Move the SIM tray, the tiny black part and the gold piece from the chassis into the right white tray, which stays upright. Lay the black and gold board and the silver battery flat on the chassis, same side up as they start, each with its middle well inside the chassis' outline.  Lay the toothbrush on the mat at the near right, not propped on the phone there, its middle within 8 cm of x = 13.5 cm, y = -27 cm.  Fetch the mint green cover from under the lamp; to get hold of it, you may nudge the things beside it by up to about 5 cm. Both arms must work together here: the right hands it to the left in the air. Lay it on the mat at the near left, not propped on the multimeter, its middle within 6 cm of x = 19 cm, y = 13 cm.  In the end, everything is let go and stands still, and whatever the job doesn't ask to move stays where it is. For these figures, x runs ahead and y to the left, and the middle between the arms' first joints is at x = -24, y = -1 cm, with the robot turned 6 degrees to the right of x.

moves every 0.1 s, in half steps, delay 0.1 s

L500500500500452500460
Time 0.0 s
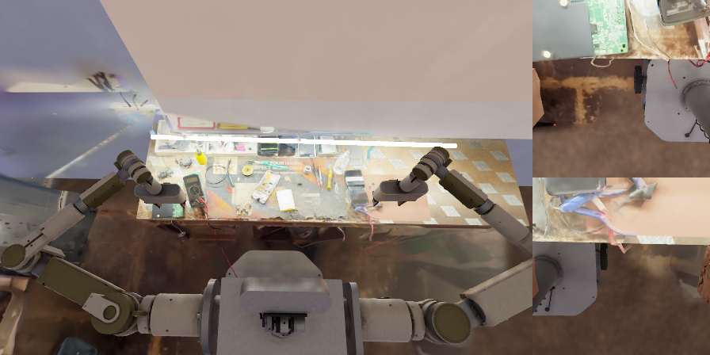C569 R607783330502600500600498501084 L404789331499600500600501498084

L501498503502406501460
L501498503503396499460
L501498504501394498475
L501498504500396500491
L501498503502396501500
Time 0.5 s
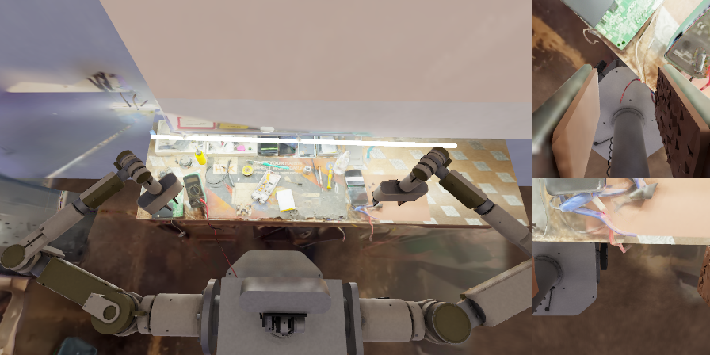C569 R607783330502600500600498501084 L405789331500600500564500576026

L501498503502396501500
L501498504501396498500
L501498504501396498500
L501498503502396501500
L501498503502396501500
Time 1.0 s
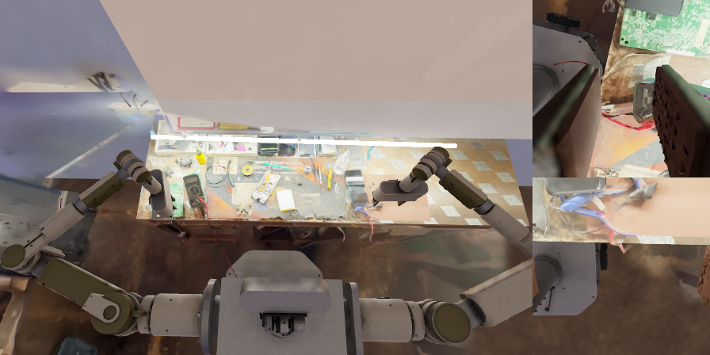C569 R607783330502600500600498501084 L405789331501600500467500594025

L501498503500394500500
L501498503500442500500
L501498504502492501500
L501498504
hold
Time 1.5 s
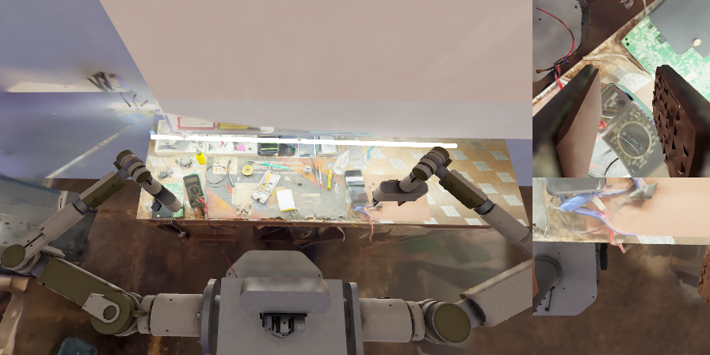C569 R607783330502600500600498501084 L405789331501600500422500562025

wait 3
L504500506500498500500
L512504521500492500500
L525510540500486500500
L542514558500482500500
L558520572500478500500
L577524580500474500500
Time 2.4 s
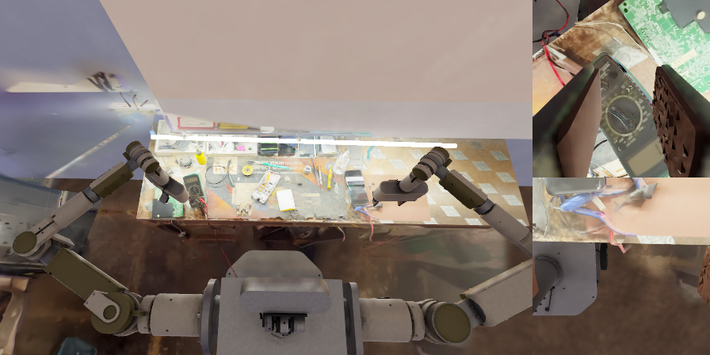C569 R607783330502600500600498501084 L411791342500600501415500552025

L594528584500470500500
L608530582500466500500
L627534576500466500500
L638536567500464500500
L645534552500464500500
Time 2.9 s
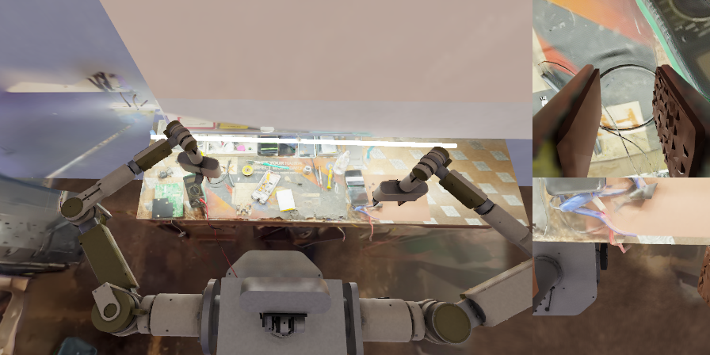C569 R607783330502600500600498501084 L438799364500600501402500522025

L651532540500466500500
L652532525498468499500
L644528512499470497500
L634524502501474498500
L616520494500476500500
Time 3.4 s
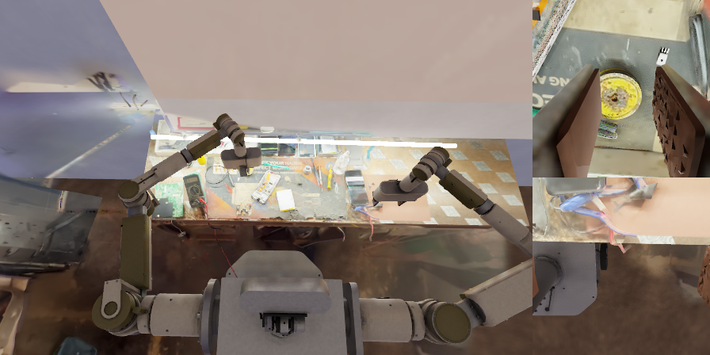C569 R607783330502600500600498501084 L476807372501600500401501489025

L594514489500480500500
L569510489500486500500
L540506492500494500500
L516502497
hold
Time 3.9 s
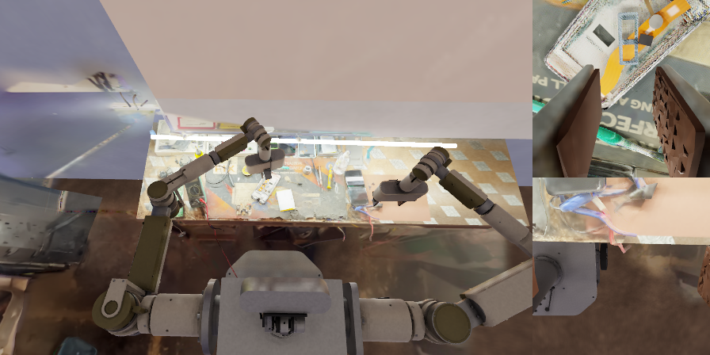C569 R607783330502600500600498501084 L495810370501600500403501476025

hold
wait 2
L499528502500498500500
L494580506500494500500
L491590503
L497546497
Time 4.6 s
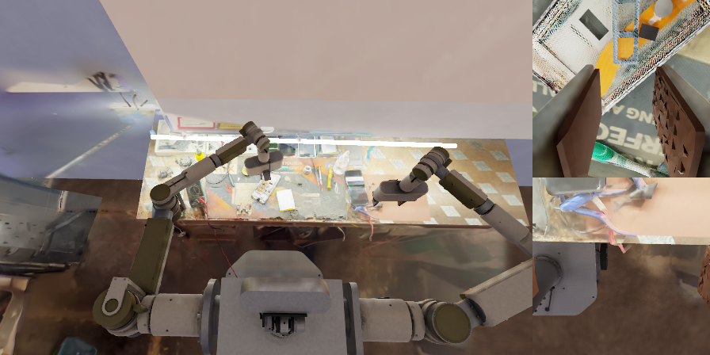C569 R607783330502600500600498501084 L493821372500600501404501473025

L501510498
hold
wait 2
L502502501
hold
L504502499500498500500
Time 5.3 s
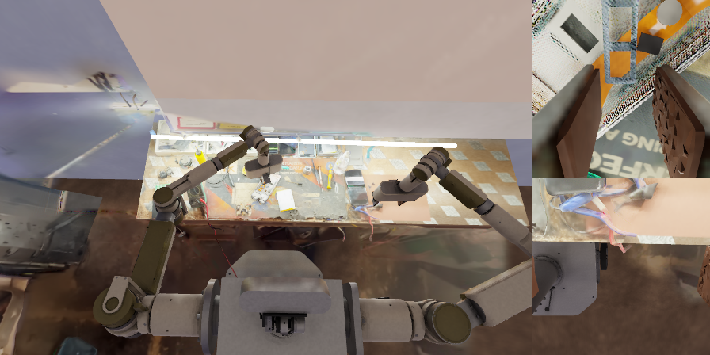C569 R607783330502600500600498501084 L493825371500600500404500473025

L504502501
L504502501
L502504501
L502504501
L500506500
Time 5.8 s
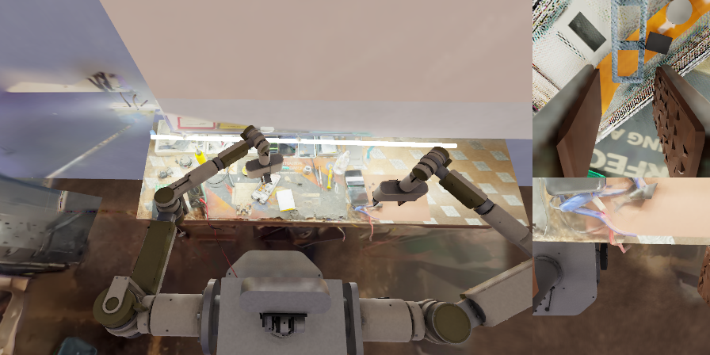C569 R607783330502600500600498501084 L494825372500600500404501472025

L500506500
L500504500
L500506500
L502506501
L502504501
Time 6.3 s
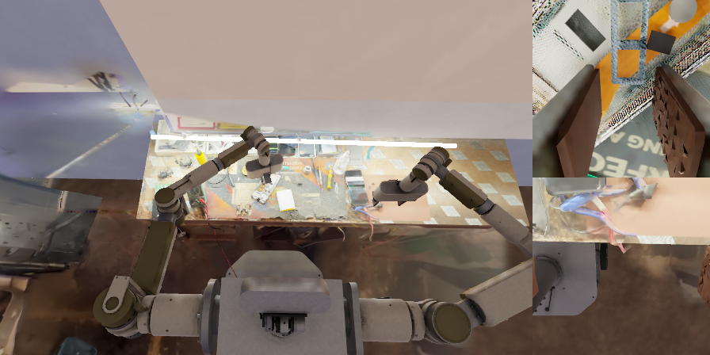C569 R607783330502600500600498501084 L494826372500600500404501472024

L500500500
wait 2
L500498500
L500496500
hold
L500500500500500500485
L500500500500500500485
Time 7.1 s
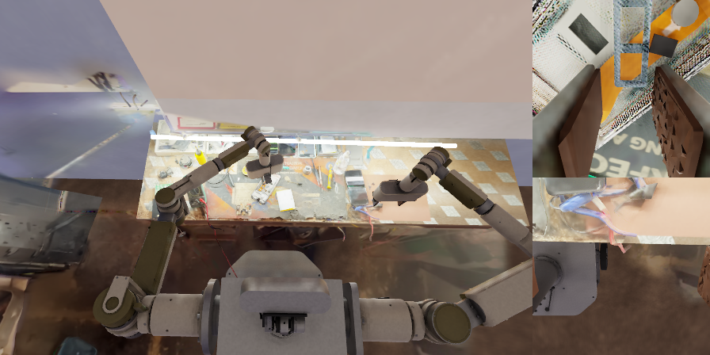C569 R607783330502600500600498501084 L494826371500600500404501472019

L500500500500500500495
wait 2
L500490500500500500505
L500480500
L500460500
L499442502
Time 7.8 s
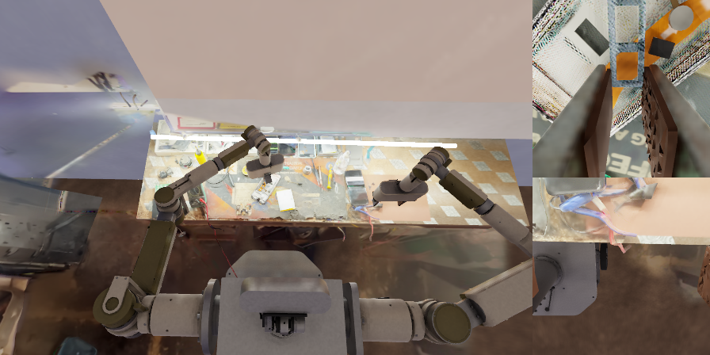C569 R607783330502600500600498501084 L494823371501600500404501472014

L499434502
L499434502
L499462502
L499490502
hold
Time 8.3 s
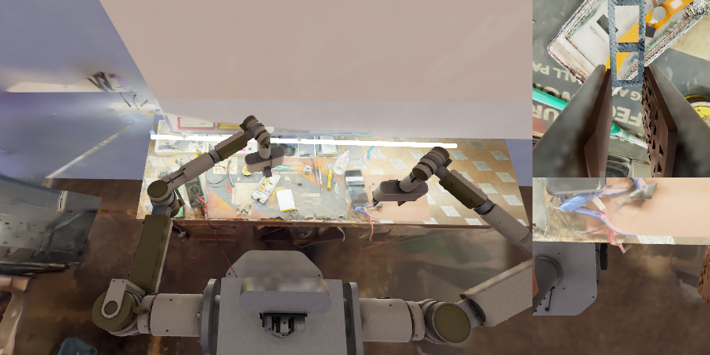C569 R607783330502600500600498501084 L494809372501600501404501472014

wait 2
L497502503502500501500
L485510514508502503500
L469518530515502505500
L454522544522504509500
L445524551528506509500
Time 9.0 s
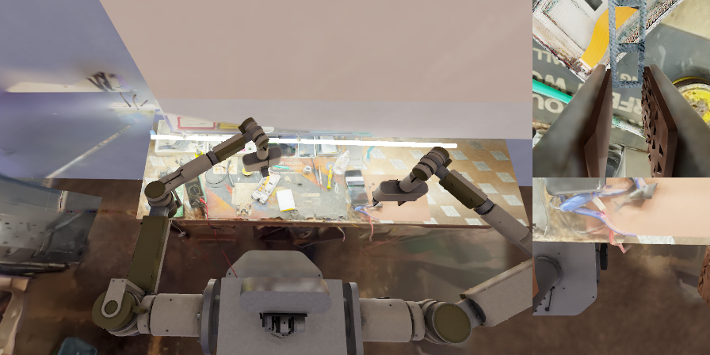C569 R607783330502600500600498501084 L490812376498600509403500474014

L443522559535508509500
L441514565537508510500
L446506562537510508500
L453498560540514507500
L458488556540514507500
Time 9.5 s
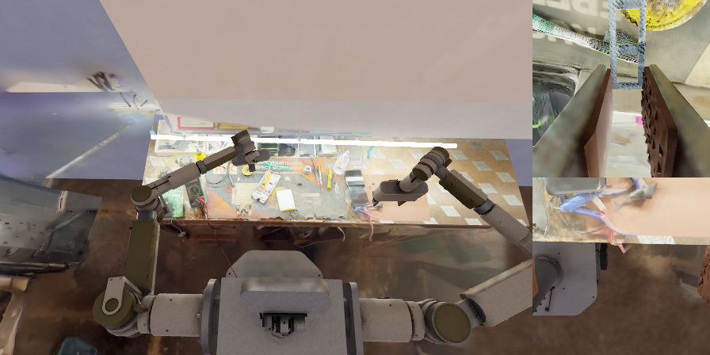C569 R607783330502600500600498501084 L476815393492590543402499482014

L468480546537514504500
L477476539533514502500
L484474530529514501500
L491474520525512502500
L494480513518510502500
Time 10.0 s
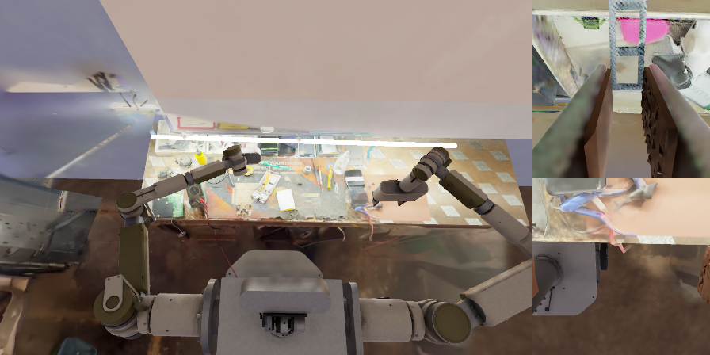C569 R607783330502600500600498501084 L469809404497572570400500495014

L497488508511506499500
L497496503
hold
hold
hold
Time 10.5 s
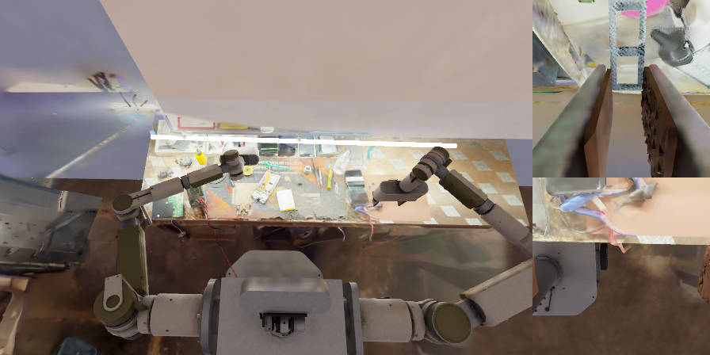C569 R607783330502600500600498501084 L469806405500567575400500499014

hold
L500510506
L500520513
L499524515
L499524515
L501518511
L500518513
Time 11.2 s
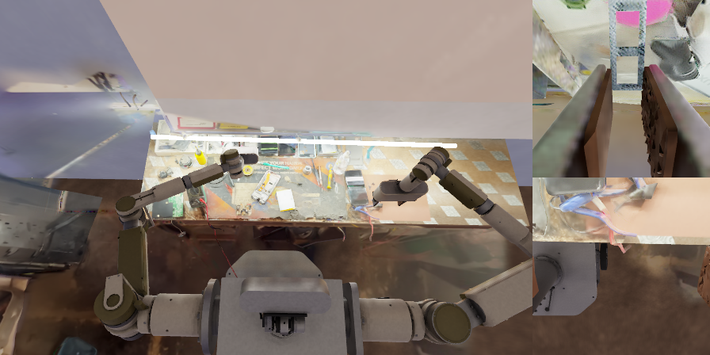C569 R607783330502600500600498501084 L468811409499567575400501498014

L499522515
L499524515
L499524515
L500520513
L501508504497500501514
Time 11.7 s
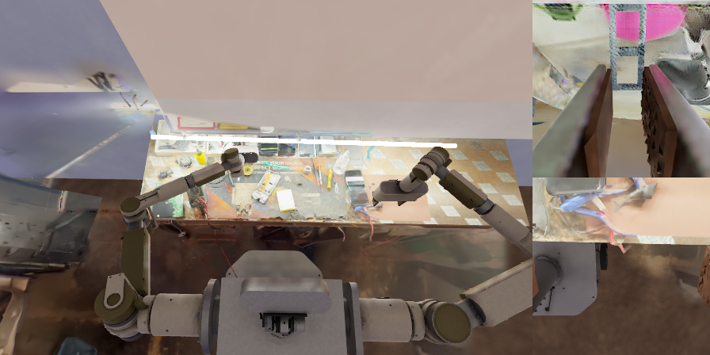C569 R607783330502600500600498501084 L468817413499567575400501498013

L500500500497500501511
hold
hold
hold
hold
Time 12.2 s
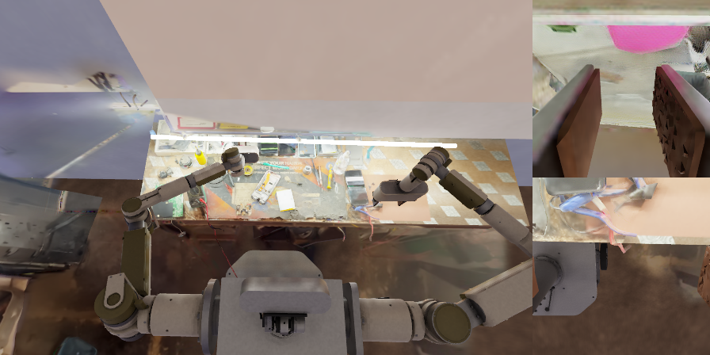C569 R607783330502600500600498501084 L468818412499568574400501499025

L501492492
L500484481
L502466463
L501452448
L502446444500500500492
L500446443500500500492
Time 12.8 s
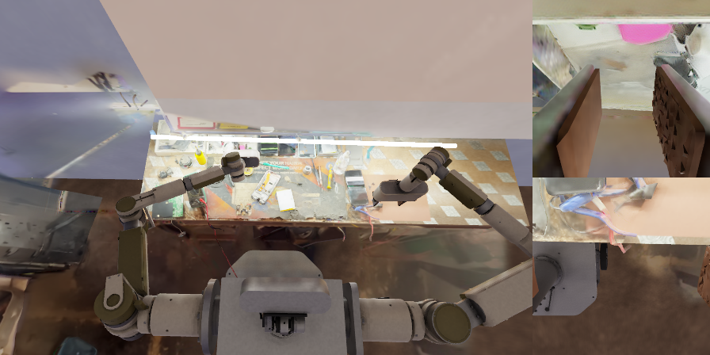C569 R607783330502600500600498501084 L469810403499568574400500499022

L500468468
L501492492
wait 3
L500504500
L500514494491498501500
L502528486482496504500
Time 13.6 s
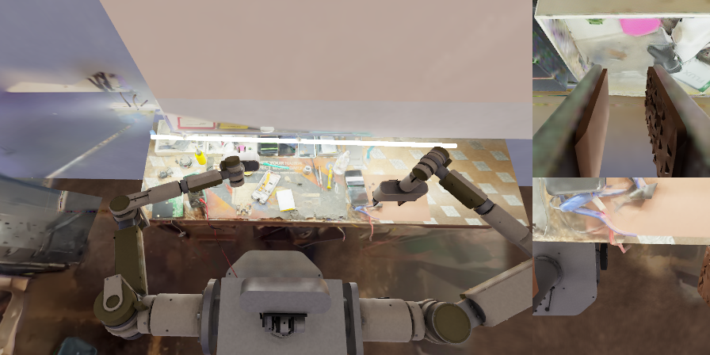C569 R607783330502600500600498501084 L469806397499569573400500498017

L506536481475496506500
L514542469466496506500
L521542461463494505500
L531536451459494503500
L542528444458498501500
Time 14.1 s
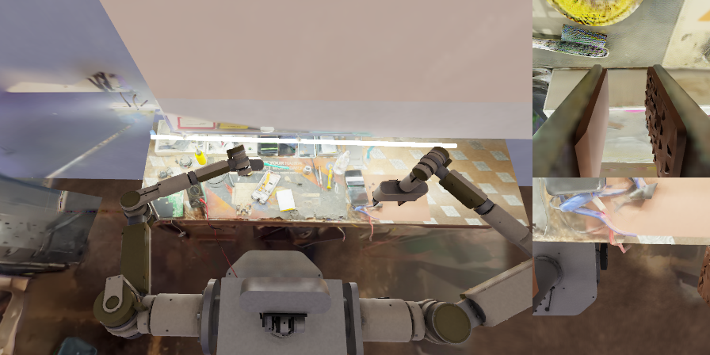C569 R607783330502600500600498501084 L471816389492587549400494495017

L551518441459500497500
L556506439458500494500
L557496441463500492500
L557490447467500491500
L552486456472502491500
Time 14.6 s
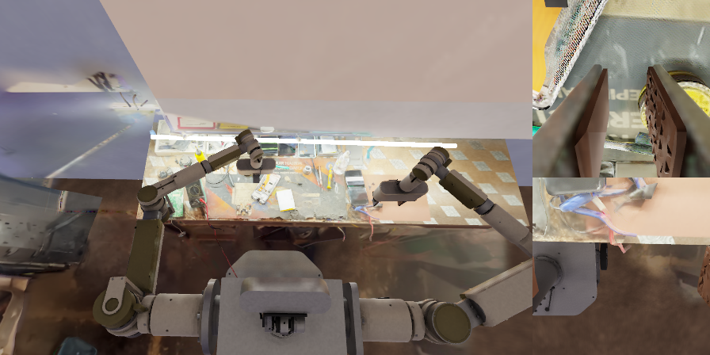C569 R607783330502600500600498501084 L485819373496599513400496496017

L540486469482502492500
L525490481489502496500
L509496492
hold
hold
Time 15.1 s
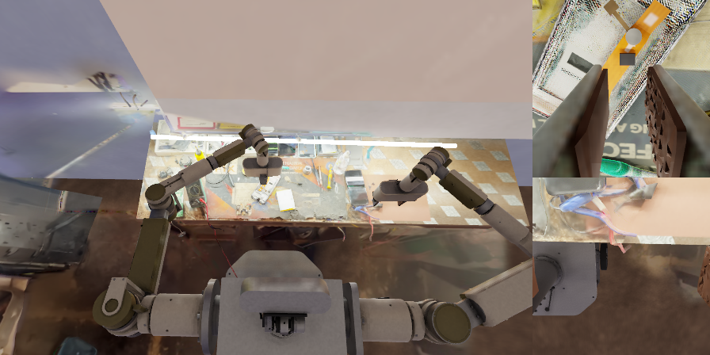C569 R607783330502600500600498501084 L492817367500600500400500498017

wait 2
L502516501
L502542501
L501548498
L499524497
L501504498
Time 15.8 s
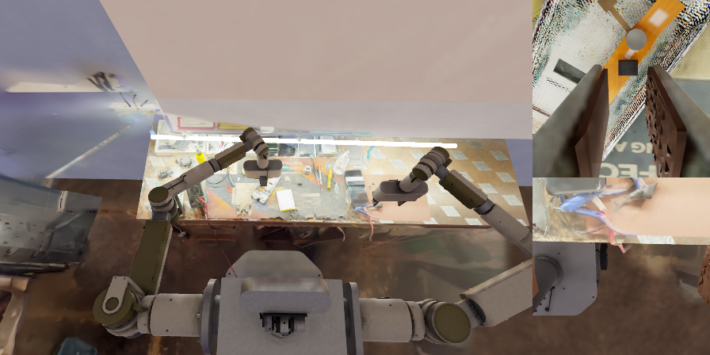C569 R607783330502600500600498501084 L492824367500600500400500498017

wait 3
L500502500
L500504500
L500506500
L500506500
L500506500
L500504500
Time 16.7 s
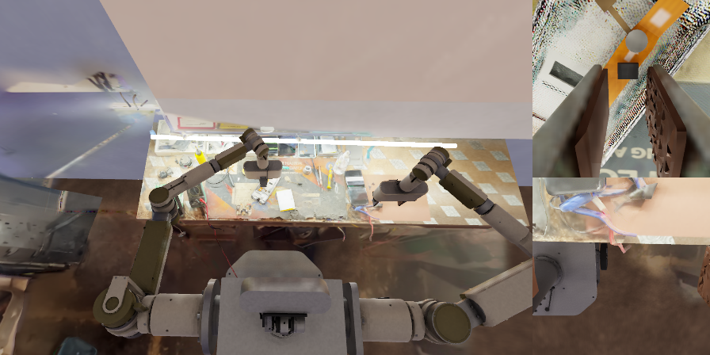C569 R607783330502600500600498501084 L492824367500600500400500498017

L500504500
L500506500
L500506500
L500504500
L500504500
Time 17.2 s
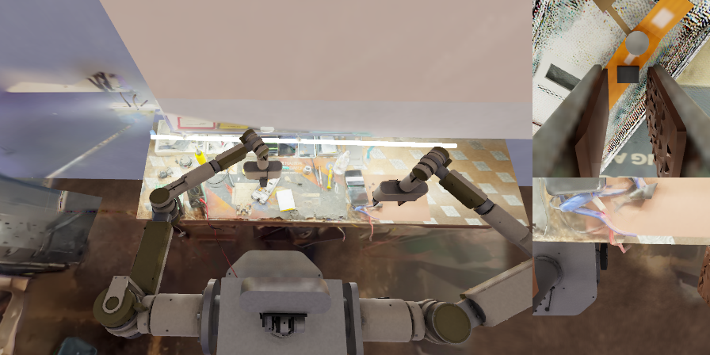C569 R607783330502600500600498501084 L492826367500600500400500498017

L500506500
L500500500
L500500500
L500500500
L500498500
L498498499
hold
L500498500500500500490
L500500500500500500490
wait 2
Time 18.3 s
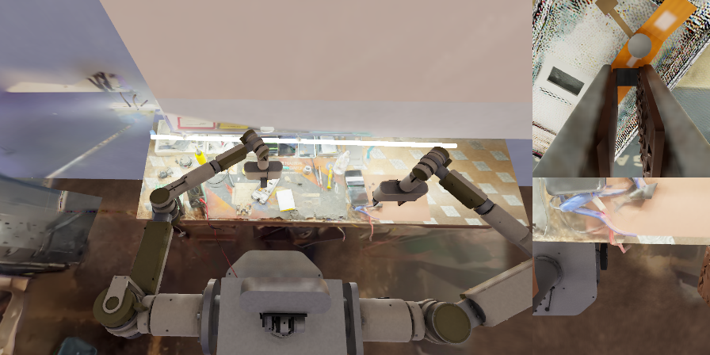C569 R607783330502600500600498501084 L492826367500600500400500498008

hold
L500490500
L502480501
L500446500
L500416500
L501446504
L499486504
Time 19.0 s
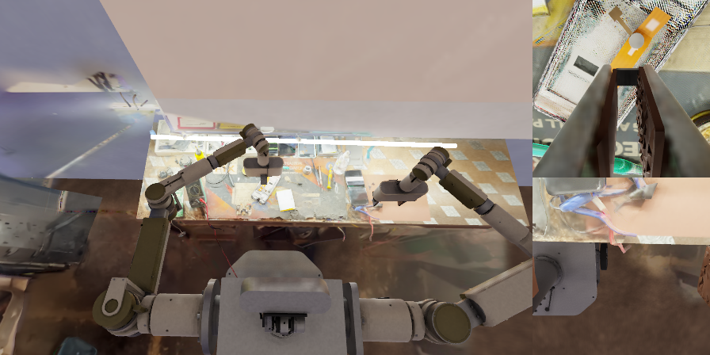C569 R607783330502600500600498501084 L493814367500600500400500499008

hold
hold
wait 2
L497502503502500501500
L489508513508498503500
L476516528515498505500
